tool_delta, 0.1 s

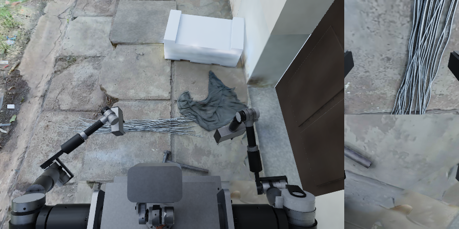R 275 1148 450, -4 100 1, 94 3 34, 82. L -328 1250 584, 9 99 14, -12 -13 98, 71. Camera 1412, -1 88 47, 100 2 0

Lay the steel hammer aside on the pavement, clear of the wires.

R536423535503502472500 L500500500500500500501
